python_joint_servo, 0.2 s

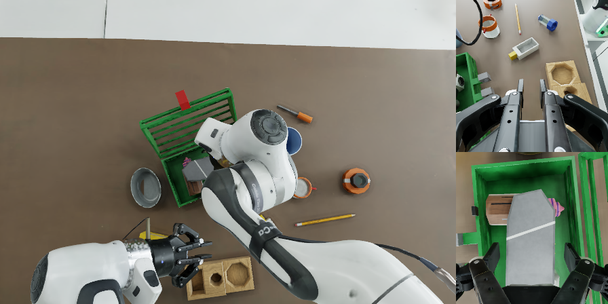R joints 25 27 9 -99 20 131 -86, 536 35 63, -11 33 -94, 95 31 0, 81. L joints 1 -27 -41 -151 -82 129 109, 328 34 152, 1 -71 -71, -100 -2 0, 23. Camera 449 0 875, 16 -2 -99, 2 -100 2
right.servo_j([0.439, 0.478, 0.151, -1.729, 0.351, 2.290, -1.506])
right.gripper.move(0.081)
left.servo_j([0.021, -0.468, -0.723, -2.629, -1.423, 2.250, 1.897])
left.gripper.move(0.023)

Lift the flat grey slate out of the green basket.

right.servo_j([0.445, 0.487, 0.148, -1.737, 0.342, 2.312, -1.497])
right.gripper.move(0.080)
left.gripper.move(0.024)
